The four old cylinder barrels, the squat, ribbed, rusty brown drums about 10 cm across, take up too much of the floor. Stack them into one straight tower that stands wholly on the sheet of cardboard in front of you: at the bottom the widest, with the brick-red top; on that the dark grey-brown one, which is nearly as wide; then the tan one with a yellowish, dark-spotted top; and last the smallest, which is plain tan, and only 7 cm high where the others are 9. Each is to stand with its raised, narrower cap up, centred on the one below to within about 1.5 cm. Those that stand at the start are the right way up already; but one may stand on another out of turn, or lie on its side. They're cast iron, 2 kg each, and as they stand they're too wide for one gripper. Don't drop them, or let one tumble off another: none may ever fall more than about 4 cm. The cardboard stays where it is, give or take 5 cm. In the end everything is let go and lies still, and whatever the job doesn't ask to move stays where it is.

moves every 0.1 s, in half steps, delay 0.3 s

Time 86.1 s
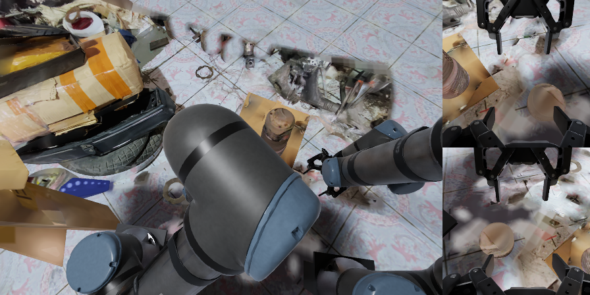C568 R567713295450582472452500588088 L546713284550582528549500413087

R507534472500486500500 L510534464500486500500
R507534472500488500500 L510534464500486500500
R505532473500488500500 L510534464500488500500
R505532474500488500500 L510534464500488500500
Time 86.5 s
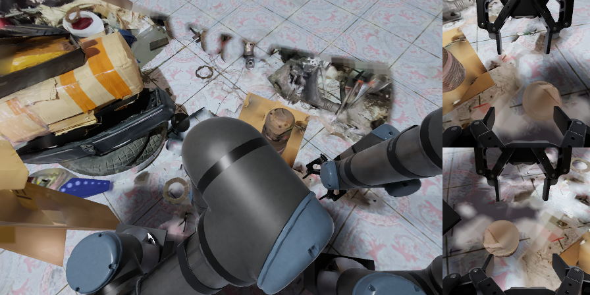C568 R567717292451582469447500585088 L547717279548582530553500415087

R505532474500488500500 L511532466500488500500
R506530476499488498500 L510530469500488500500
R506528476499488498500 L510528470500490500500
R505526479499490498500 L509526473500490500500
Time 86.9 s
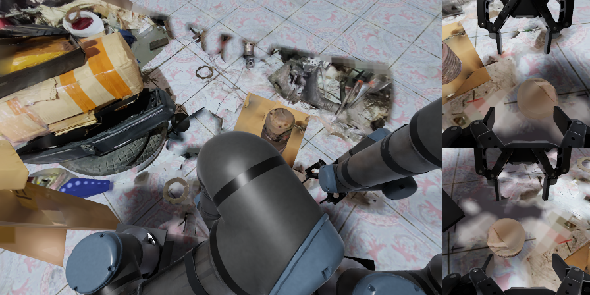C568 R568721289453582467443500582088 L549721275547582533557500418087

R503524480500490500500 L508524476500492500500
R504522482500492500500 L506524476498492501500
R503520484500492500500 L505522479498494501500
R503518486500494500500 L504520482498494501500
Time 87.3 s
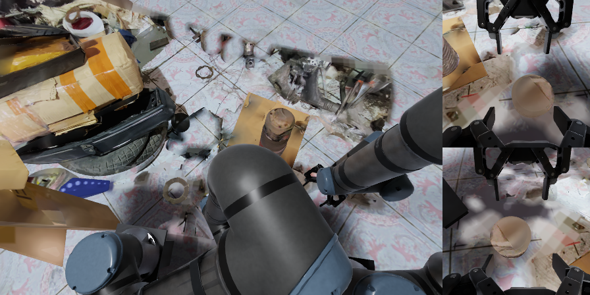C568 R569724286455582465440501580088 L550724272546582535561500421087

R503516486500494500500 L504518483
R504514488 L503516486501494502500
R502512489500494500500 L503516486
R502512489 L504514488
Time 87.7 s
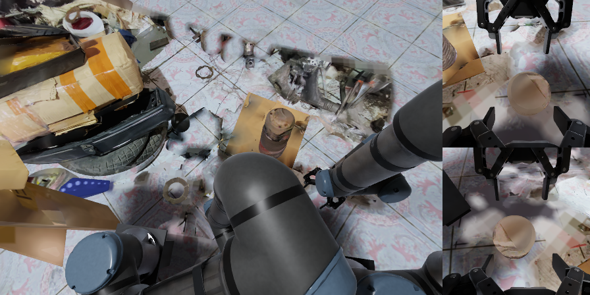C568 R569726285456582464437500578088 L550726270544582536563500422087

R503510490 L502514489500496500500
R503510490 L502512489
R502508493500496500500 L503512490
R502508493 L503510490
